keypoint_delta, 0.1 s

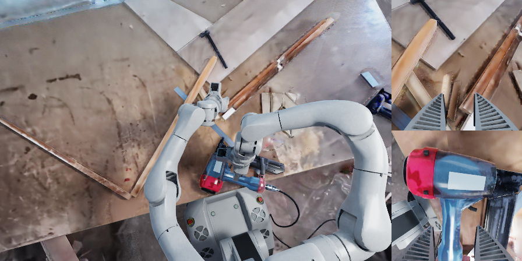R 178 1176 147, 4 99 -15, 21 14 97, 68. L 117 1174 492, 25 83 50, 97 -18 -18, 48. Camera 1300, 0 96 27, 100 0 0

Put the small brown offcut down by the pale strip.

R500500500500500505498499496 L503510507496500501505498501
